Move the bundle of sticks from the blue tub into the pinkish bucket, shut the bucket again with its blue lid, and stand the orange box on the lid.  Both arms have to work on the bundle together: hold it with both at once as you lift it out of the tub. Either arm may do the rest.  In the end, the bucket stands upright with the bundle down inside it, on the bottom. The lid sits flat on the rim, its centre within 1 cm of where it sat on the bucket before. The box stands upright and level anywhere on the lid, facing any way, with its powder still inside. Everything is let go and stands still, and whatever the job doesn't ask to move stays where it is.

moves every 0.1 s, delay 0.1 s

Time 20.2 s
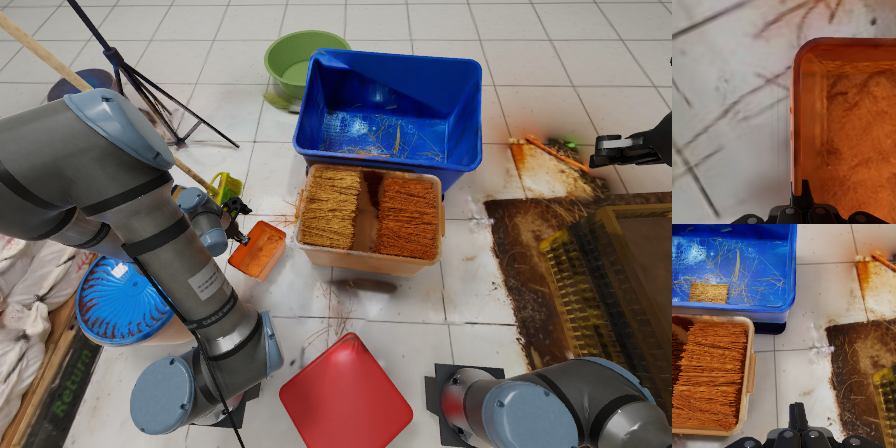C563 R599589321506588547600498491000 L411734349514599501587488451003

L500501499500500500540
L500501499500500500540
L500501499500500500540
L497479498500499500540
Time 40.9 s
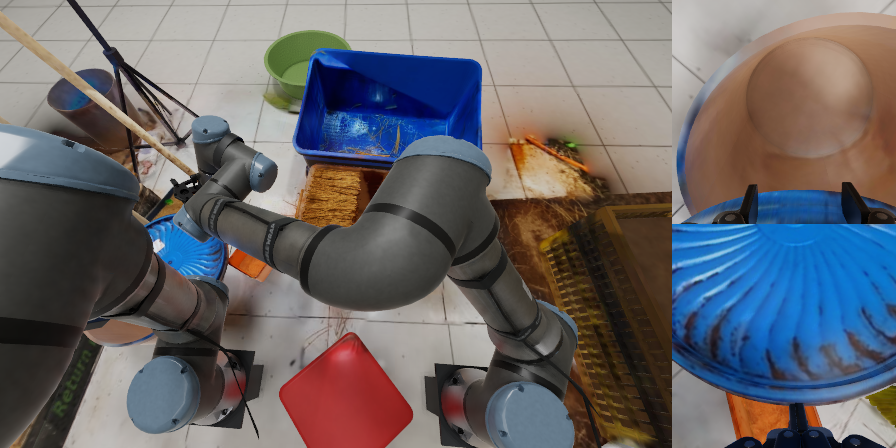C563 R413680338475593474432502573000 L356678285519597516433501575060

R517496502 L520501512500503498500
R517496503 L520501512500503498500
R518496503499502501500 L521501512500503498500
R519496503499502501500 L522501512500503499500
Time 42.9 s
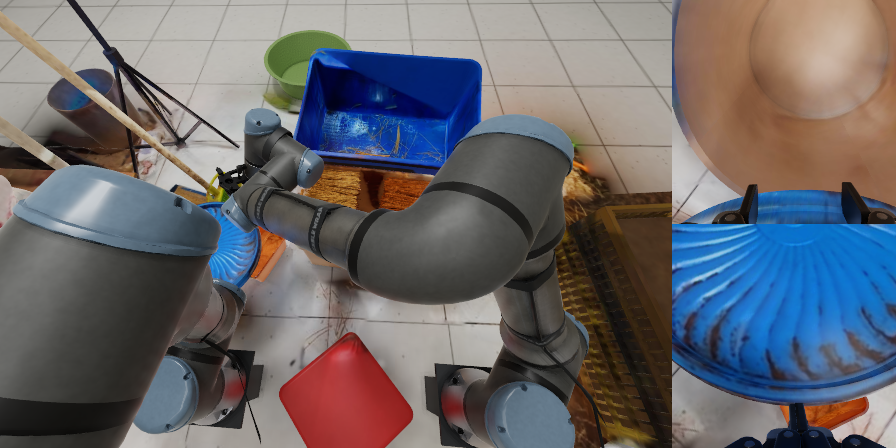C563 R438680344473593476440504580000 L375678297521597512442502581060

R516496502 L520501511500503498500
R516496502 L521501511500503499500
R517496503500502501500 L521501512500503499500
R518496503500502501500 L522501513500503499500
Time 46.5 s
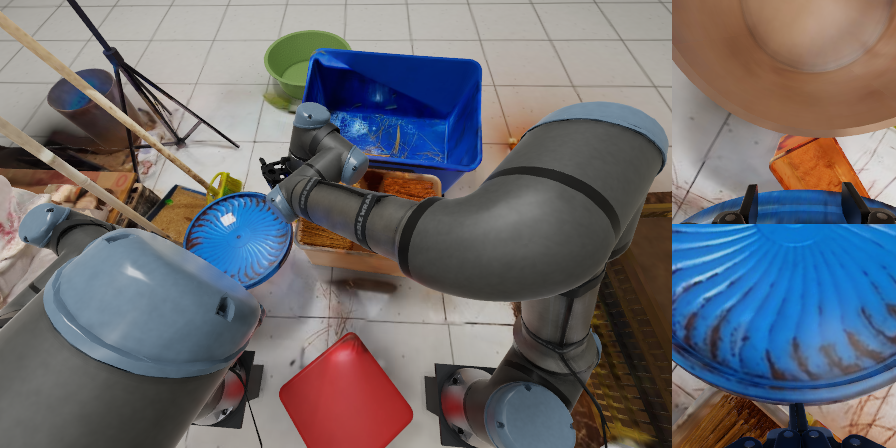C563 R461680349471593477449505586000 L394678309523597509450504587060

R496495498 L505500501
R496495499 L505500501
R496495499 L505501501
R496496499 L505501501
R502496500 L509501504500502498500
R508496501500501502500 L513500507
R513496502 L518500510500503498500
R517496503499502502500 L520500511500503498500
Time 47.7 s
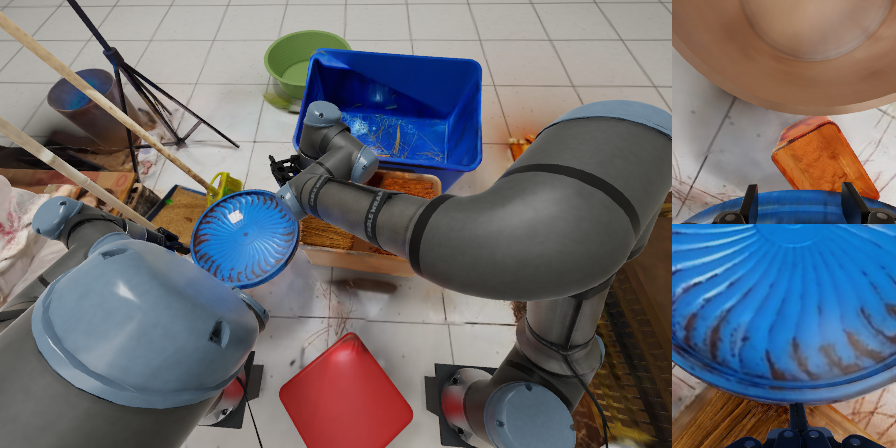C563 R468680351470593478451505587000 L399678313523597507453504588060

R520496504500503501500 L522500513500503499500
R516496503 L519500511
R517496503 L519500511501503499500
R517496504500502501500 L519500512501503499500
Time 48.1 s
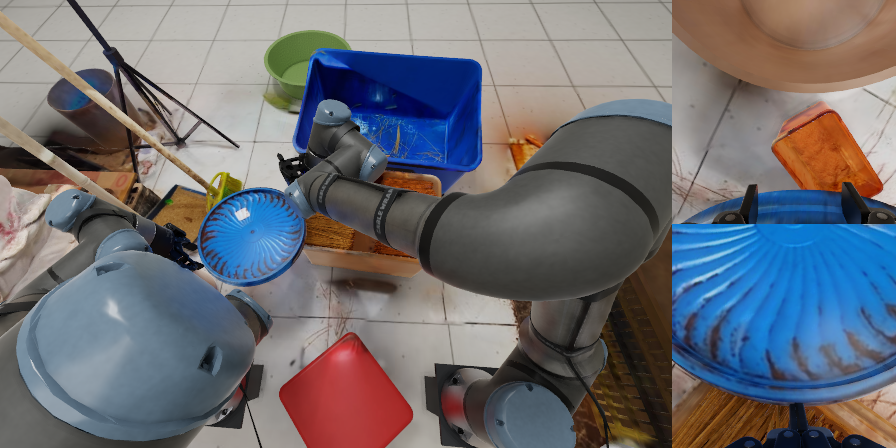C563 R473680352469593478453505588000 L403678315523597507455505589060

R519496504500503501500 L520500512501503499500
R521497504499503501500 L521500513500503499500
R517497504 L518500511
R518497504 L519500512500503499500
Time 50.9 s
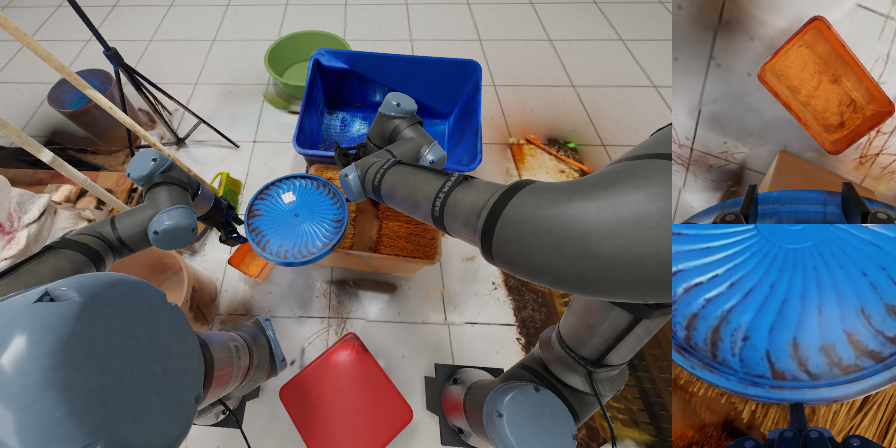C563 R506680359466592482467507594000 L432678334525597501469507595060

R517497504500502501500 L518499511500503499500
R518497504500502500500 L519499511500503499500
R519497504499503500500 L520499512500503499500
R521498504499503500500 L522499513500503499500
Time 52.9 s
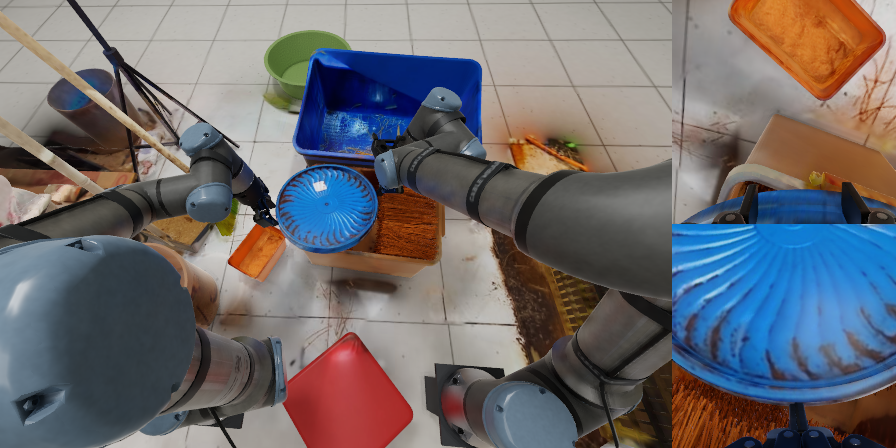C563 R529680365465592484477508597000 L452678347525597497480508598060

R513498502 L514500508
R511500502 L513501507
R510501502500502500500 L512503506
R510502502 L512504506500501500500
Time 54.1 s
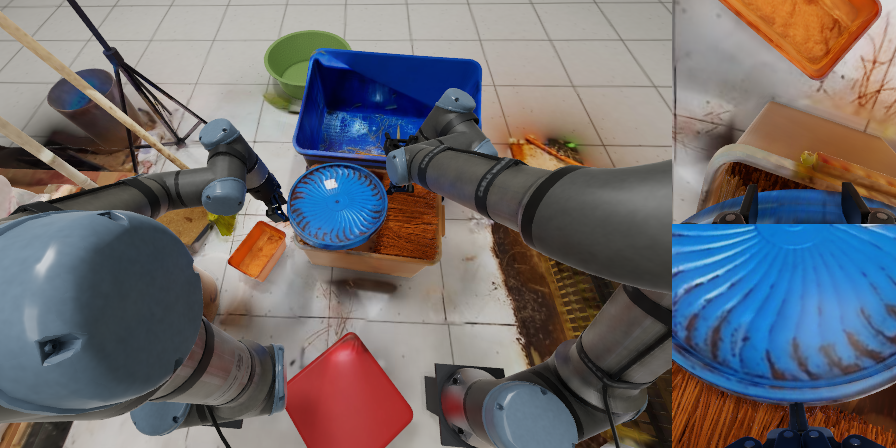C563 R536682366464592485480508598000 L459681351525597496483508598060

R504502502 L506502503
R503502502 L506502502
R503502502 L505502502
R502502501 L505503502
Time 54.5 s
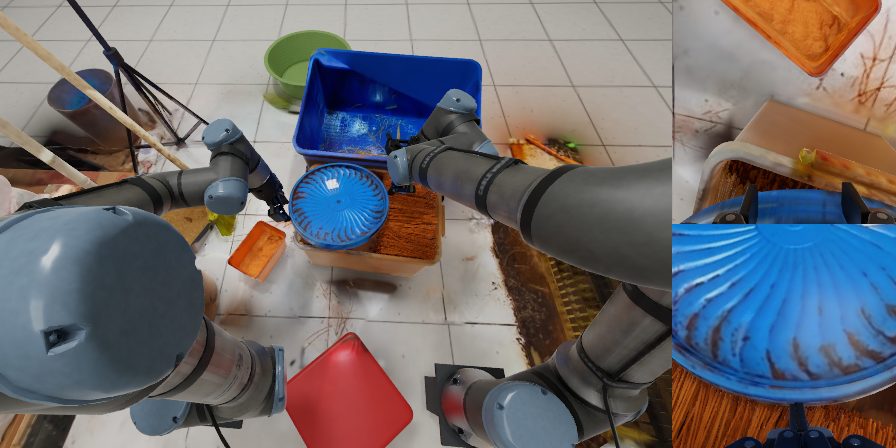C563 R537683367464592485480509598000 L460681351526597496483508598060

R502502501 L505503502
R502502501 L505503502
R502502501 L505503502
R502502501 L505502502
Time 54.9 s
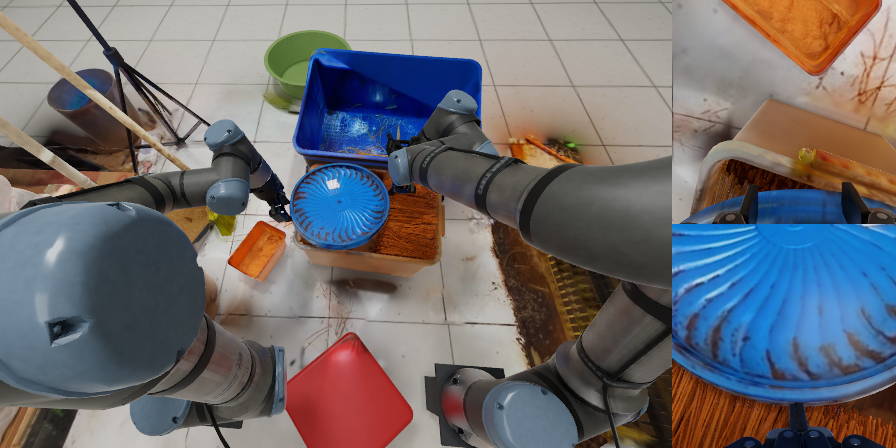C563 R538684367464592485480508598000 L461682352526597496483508598060

R502502501 L505502502
R502502501 L505502501
R502502501 L505503501
R502502501 L504503501
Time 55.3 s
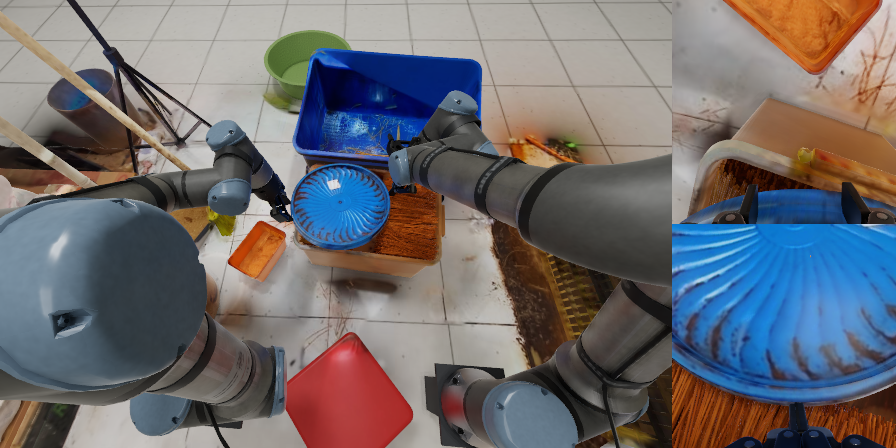C563 R538684367464592485480508598000 L461683352526597496483508598060

R501502501 L504502501
L503501501
L503501500
L503500500
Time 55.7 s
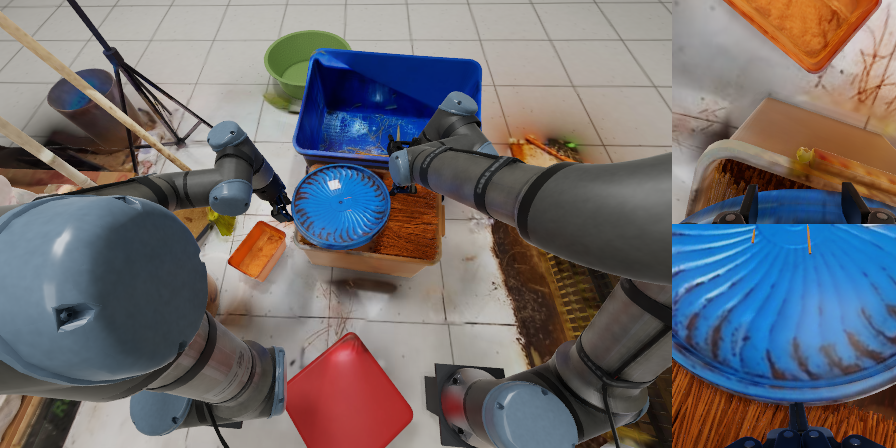C563 R539685367464592485480508598000 L461683352526597496483508598060

L503500500
L503500500
L503500500
L503500500
R503499501500501501540 L500500499500500500494
R506500501500501501540 L497500499500500500494
R509499502500501501540 L494500498500500500494
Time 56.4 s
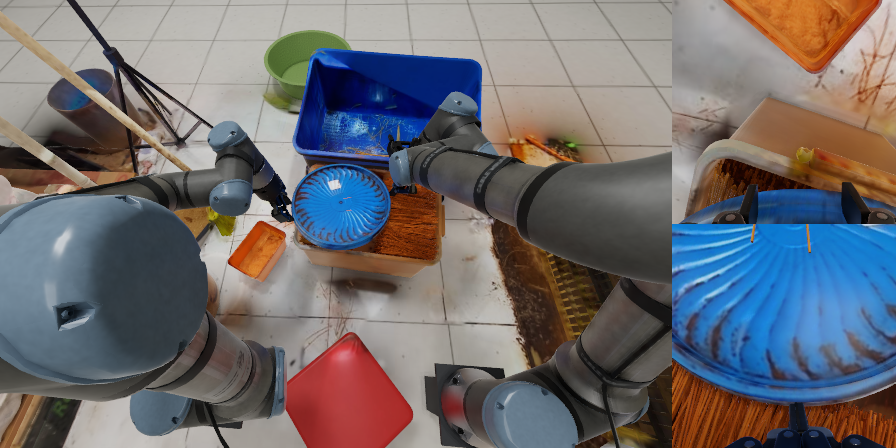C563 R539685367464592485480508598000 L462683352526597497483508598060

R511499502500500500540 L491499498
R510488502500500500540 L491487498
R508476502500500500540 L494475499
R507464513500500500527 L502464509
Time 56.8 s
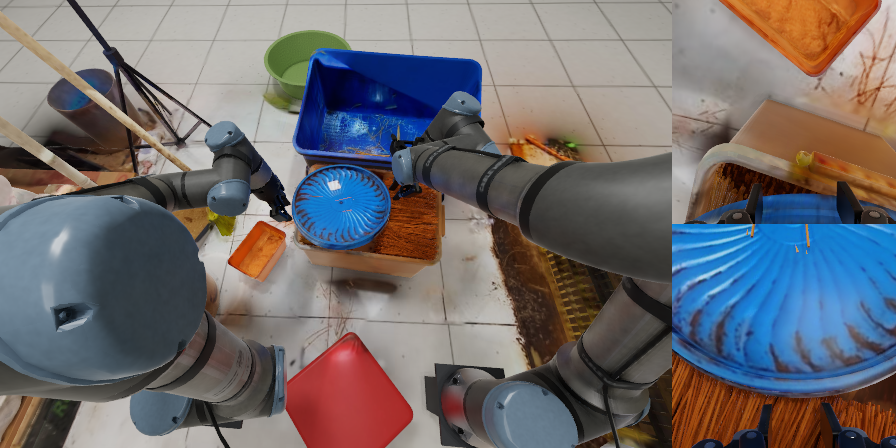C563 R541684368464592485480509598040 L460682352526597496483508598054

R508455524500500500523 L510456520
R509452538500500500519 L519453532
R511450549500500500509 L526451541
R512450557 L531451548
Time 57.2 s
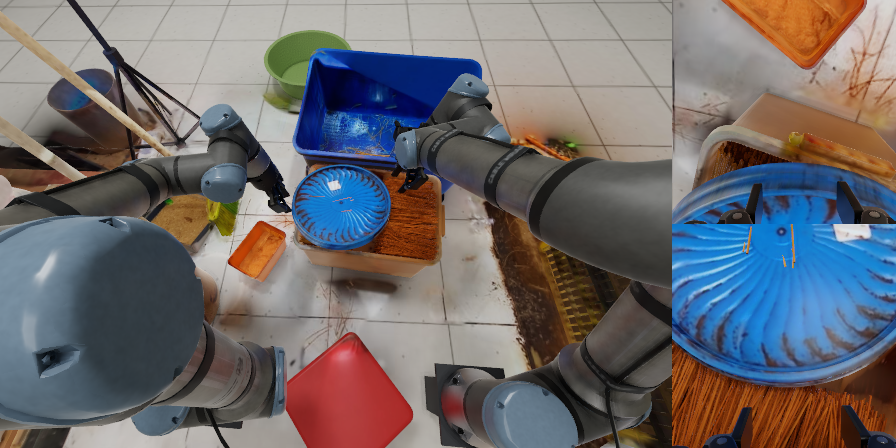C563 R542674374464592485480508598063 L462672357525597497483508598054

R513451561 L534451552
R511460551 L530460545
R509469540499501500500 L525469537500501500500
R508479530 L520478529
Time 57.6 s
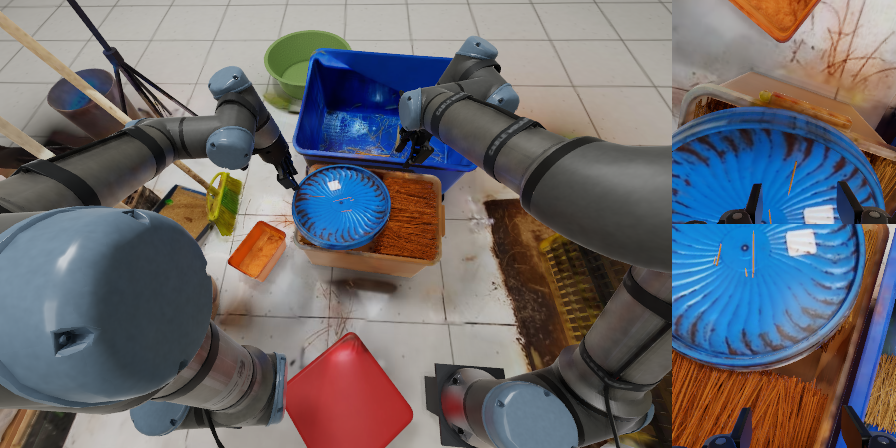C563 R544663388464592485480508598063 L470661369525597497483508598054

R507485523499502499500 L516484524499501501500
R506488519 L514488521
R505491518498502499500 L513492521499501502500
R505494517497503498500 L513494521499502503500
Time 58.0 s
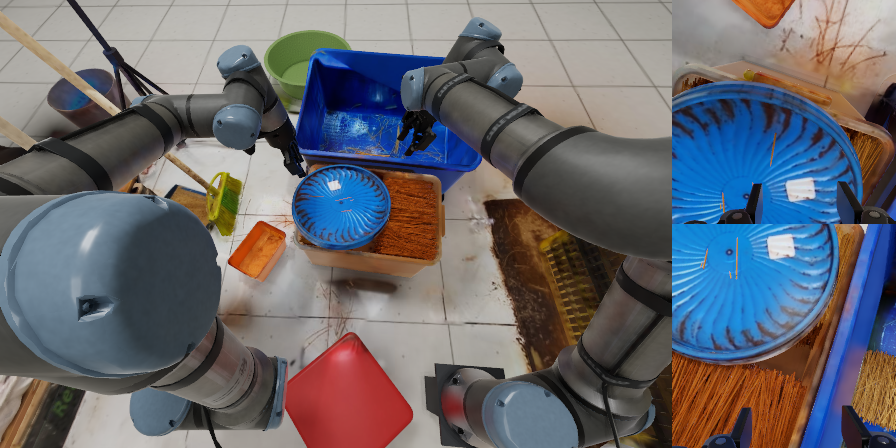C563 R545660393464592484481509598063 L473657374525597496484508598054

R505495517496503498500 L513497521499502503500
R505497517496504498500 L513498521499502504500
R506497517496504498500 L513499520499502504500
R505498517496504498500 L513500520499502504500
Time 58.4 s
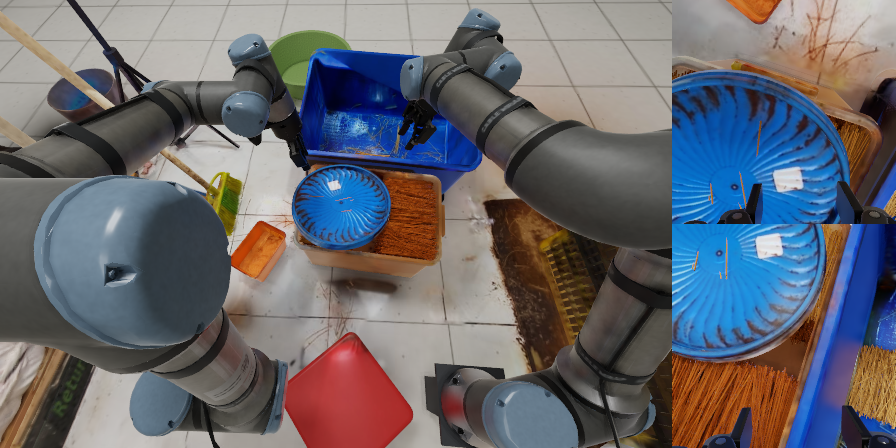C563 R546659397465592482484513598063 L477657379522597495485509598054

R505499516496504498500 L513501520499502504500
R505500515496504498500 L513501521499502504500
R505501514496504498500 L513502521499503504500
R505502514496504497500 L513502521499503504500
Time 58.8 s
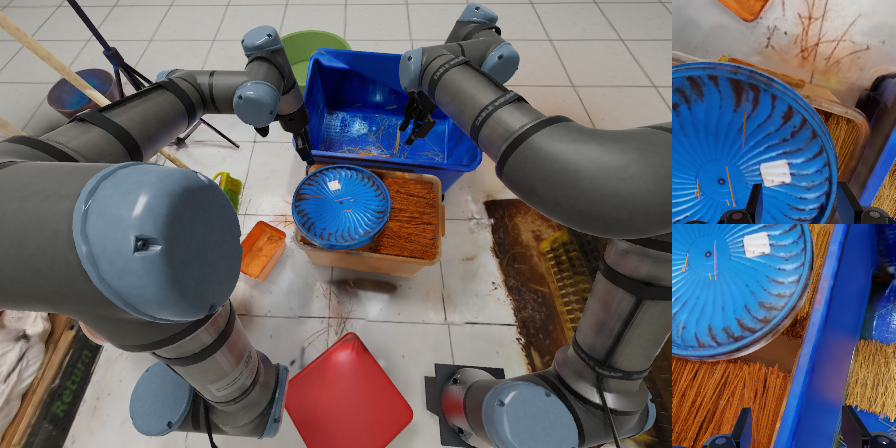C563 R547658401466592481487516598063 L480657384519598494486509599054

R505502514496505497500 L513502520499503504500
R505502514496505497500 L513502520499503504500
R505502514495505497500 L513502520499502505500
R505502514495505498500 L513502521499502505500
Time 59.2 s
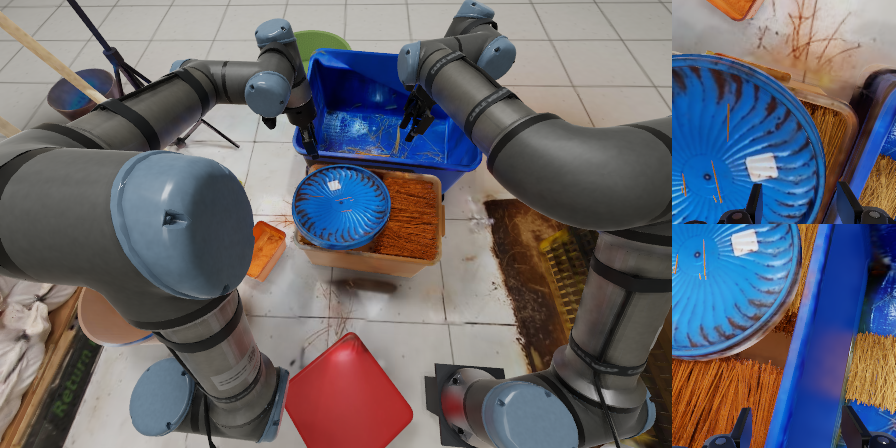C563 R547659404467592479491519598063 L483657389515599493489509599054

R505502513495504498500 L513502521499502505500
R505502514496504498500 L513502521499503504500
R505503514496504498500 L513503521499503504500
R505503514496504497500 L513503520498503504500
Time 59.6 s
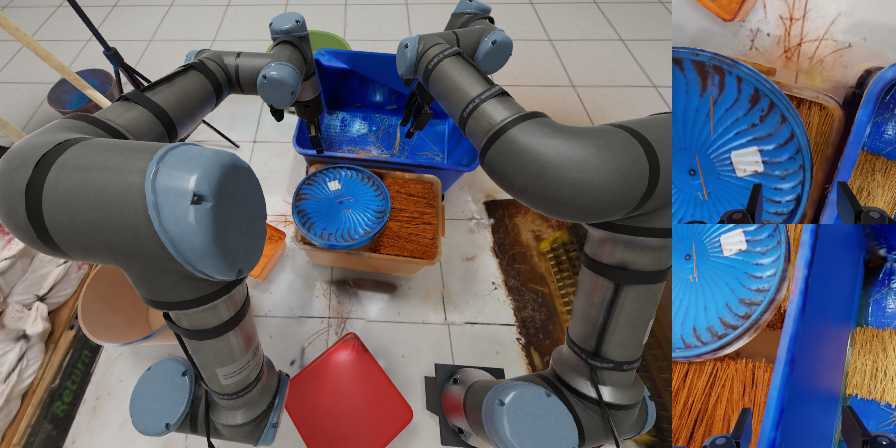C563 R548660408468592476495523597063 L486658394511599492490509599054

R505504514496505497500 L513503520498503504500
R505504514495505497500 L513503520498502505500
R505506514495505498500 L513502520499502505500
R505507514495504498500 L513502521499502505500
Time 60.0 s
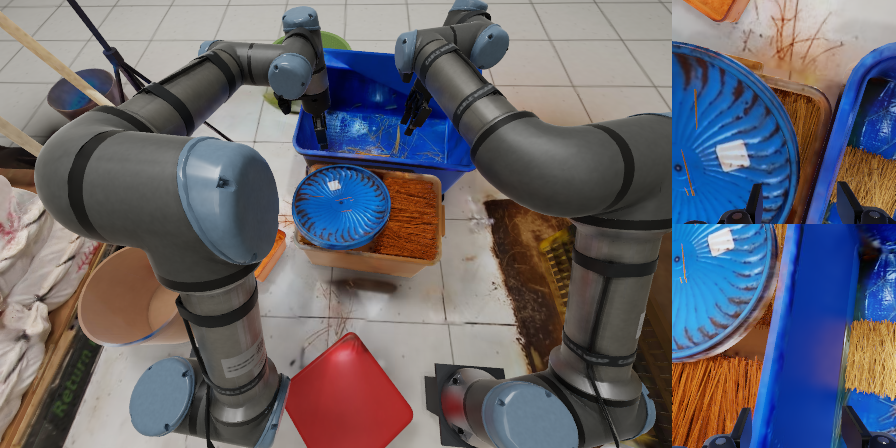C563 R549661411469592474499527596063 L489658399507599490492510599054

R505509514496504498500 L513502521499503504500
R505510514496504498500 L513502521499503504500
R505510514496504498500 L513503520499503504500
R505511513496504498500 L513503520499503504500
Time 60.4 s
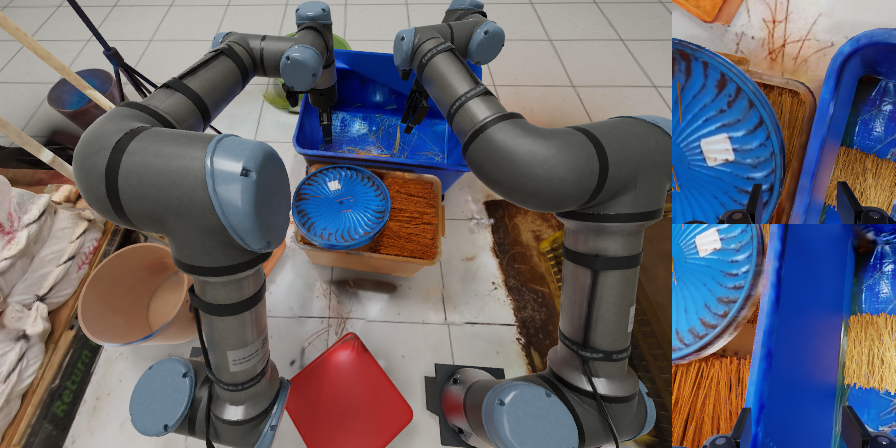C563 R549663415470591472502530595063 L492659404504599489494511599054

R505513512497503498500 L513503520499502504500
R504514511497503498500 L513503521499502505500
R504515510497503498500 L513503521499502505500
R504515510497503498500 L513502521499503505500
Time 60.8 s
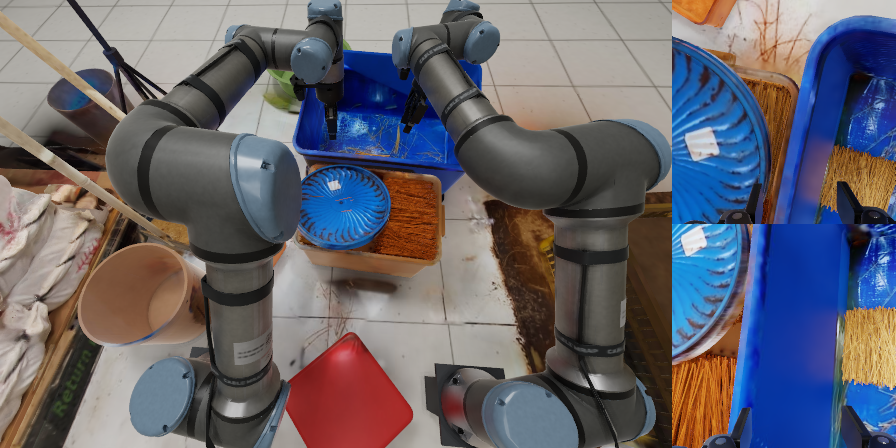C563 R550666418471591470505533594063 L495659409500599489495511599054

R504515508498503499500 L513503520499503504500
R504516507498502499500 L512504520499503504500
R504517507 L512506520499502504500
R504517506 L512507520499502504500
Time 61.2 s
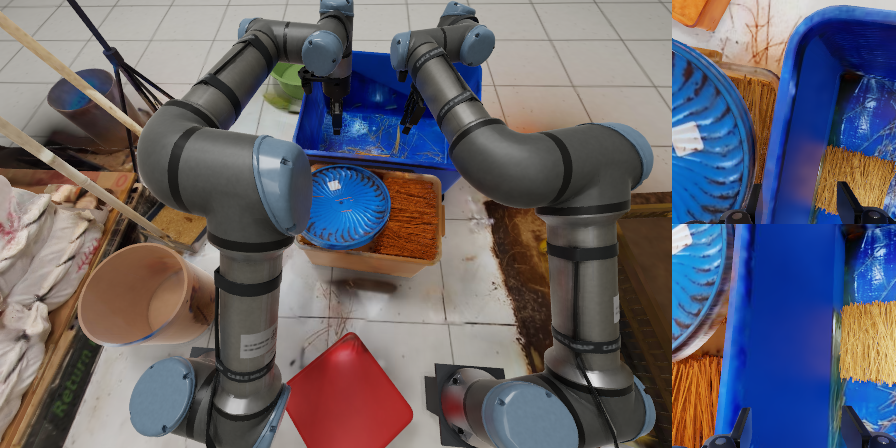C563 R550670420471591469507534594063 L498660414496599488497512599054

R504517506499501499500 L512507520499502504500
R504517505 L512509519499502504500
R503518505 L511511518499502504500
R503518504 L511513517499502504500
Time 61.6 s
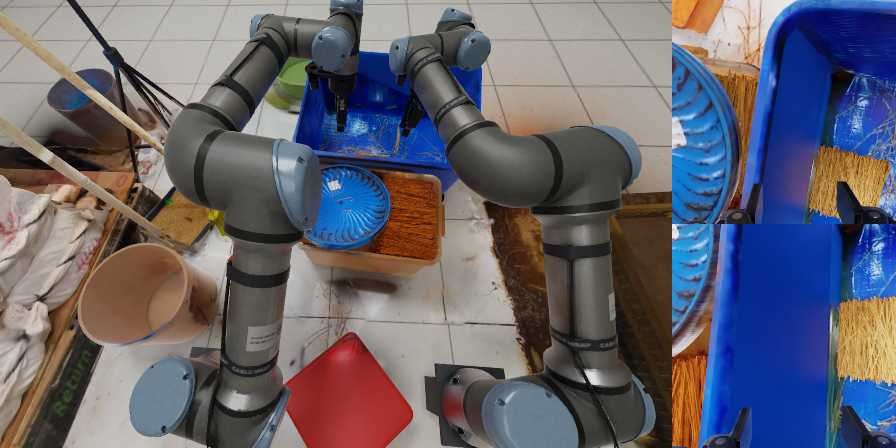C563 R550674421471591469508535593063 L501662419493599487499513599054

R503518504 L511514517499502504500
R503518504 L510514517499502503500
R503518503 L509516515499502503500
R503519503 L508518513499502502500
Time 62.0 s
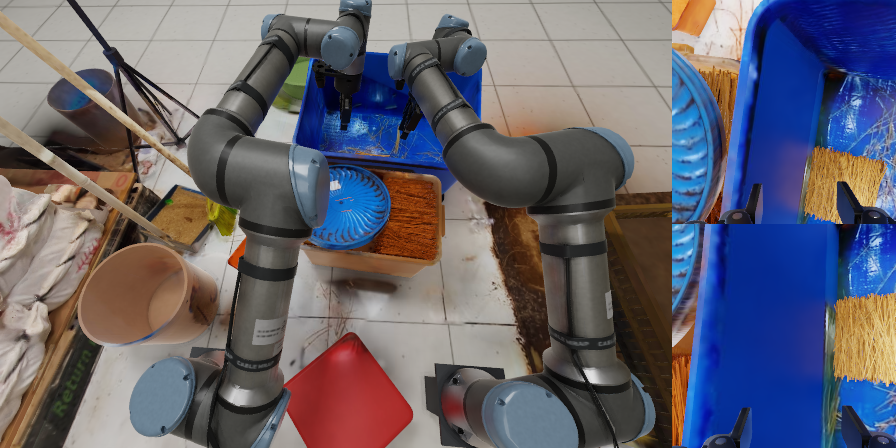C563 R551678422471591469508535593063 L503665423490599487500513599054

R503519502 L507520512
R503520502 L506521511499501502500
R503519502 L506522511
R503519502 L505523509
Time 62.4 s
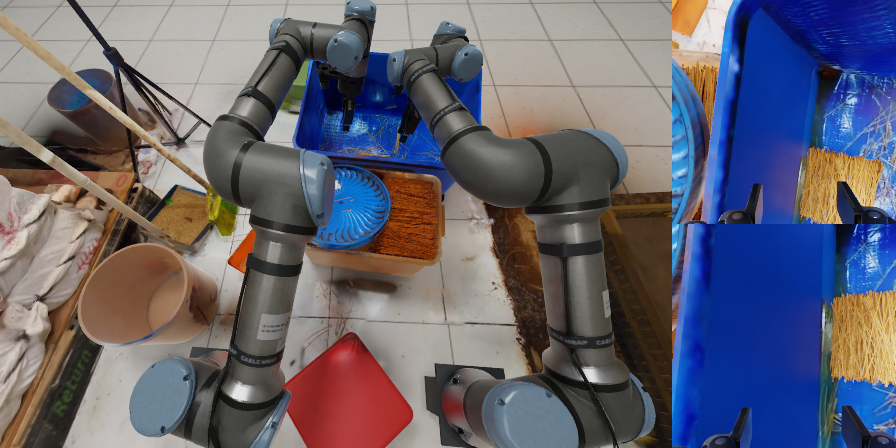C563 R551683423471591469508535593063 L505670426488598486501514599054

R503519502 L504523507
R503519502 L503524506
R503519502 L502524505500501501500
R503519502 L502524506
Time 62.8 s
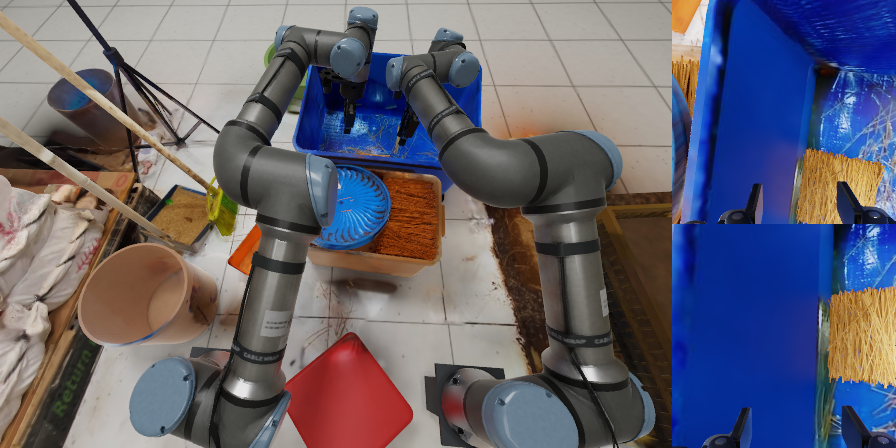C563 R551687423471591469508535593063 L506675428487598486501514599054

R503519502 L502525505
R503519502 L501525504
R503519502 L501525504
R503520502 L501526503
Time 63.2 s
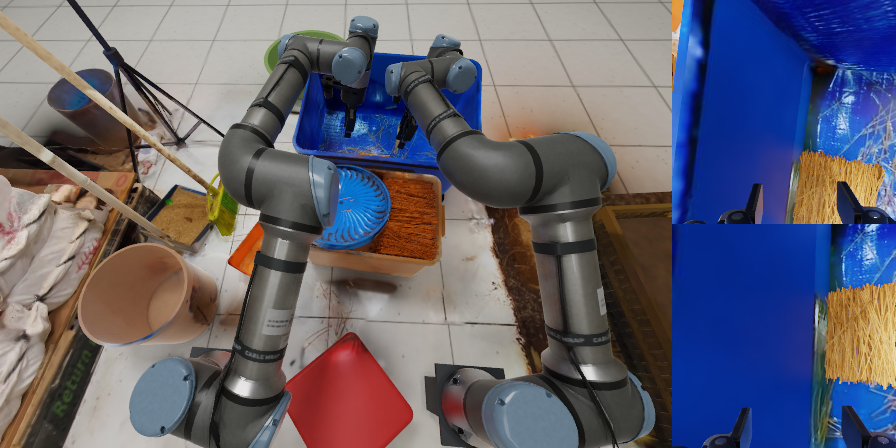C563 R551692424471591469508535593063 L506681429487598486501514599054

R503519502 L501526503
R503519502 L501526503
R503519502 L501526503
R503519502 L501527502
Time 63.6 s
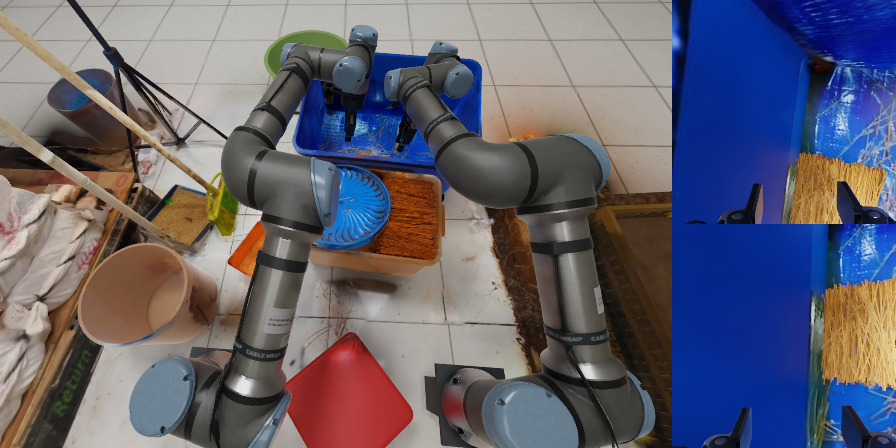C563 R551696424471591469508535593063 L506686430487598486501514599054

R503519503 L500527502
R503519503 L500527502
R503519503 L500526502
R503518503 L500526503
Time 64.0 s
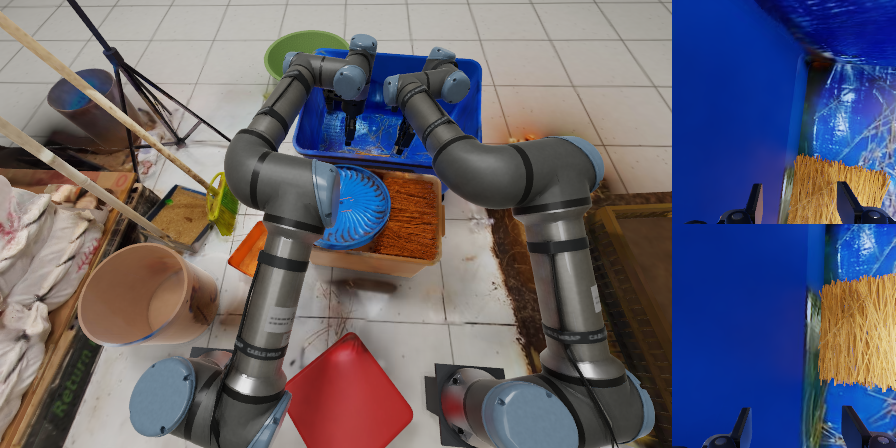C563 R551701425471591469508535593063 L506692431487598486501514599054

R503518503 L500526503
R503518503 L500526503
R503518503 L500526503
R503518503 L500526503
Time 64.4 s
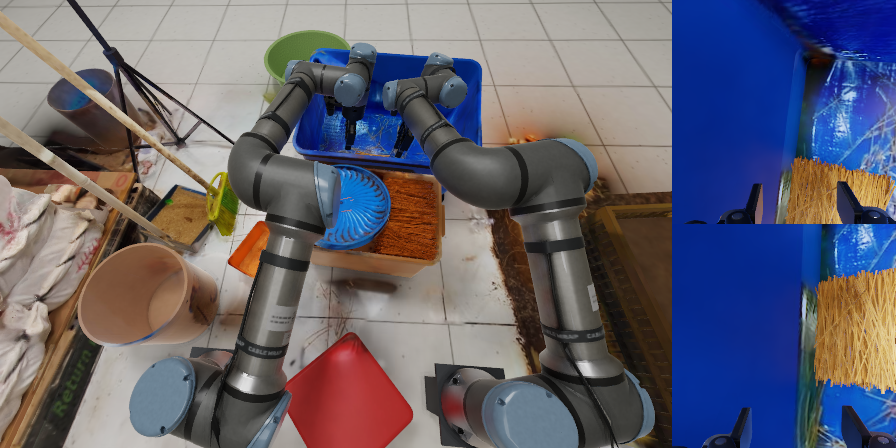C563 R551705425471591469508535593063 L506699431486598486501514599054

R503518503 L500526503
R503519503 L500525504
R503519503 L500525504
R503519503 L500525504
